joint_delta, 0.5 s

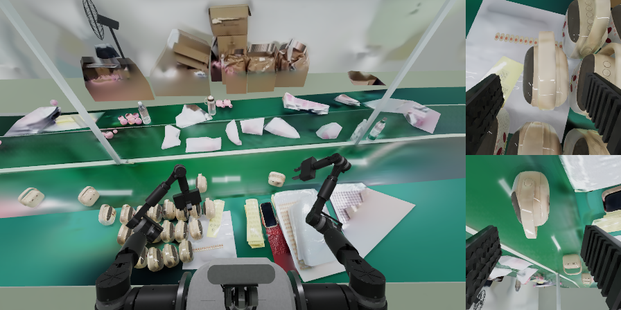R joints -45 84 122 -73 19 117 91, 676 -379 197, 20 54 -82, -94 34 -1, 58. L joints -135 -79 134 -85 -82 123 97, 428 258 166, -61 -20 -77, -31 95 0, 58. Camera -42 9 1266, 64 1 -77, -1 -100 -2

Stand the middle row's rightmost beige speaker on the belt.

R500500500500500500500501 L457611732463398284522499
